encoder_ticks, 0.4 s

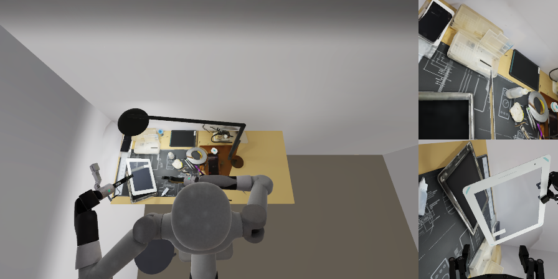R joints 45 22 -89 -108 -41 7 17, 240 232 155, 12 93 -35, 14 33 93, 69. L joints 77 48 -75 -114 -114 64 -3, 253 445 218, 55 -37 -75, 24 -78 57, 2. Camera 79 -25 1312, 35 -2 -94, -2 -100 1
2560,2294,1034,819,1586,2124,2243,69,2929,2596,1191,751,750,2772,2018,2

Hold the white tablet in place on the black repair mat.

2552,2489,1095,690,1687,2064,2207,69,2857,2534,1254,701,1033,2624,1706,0
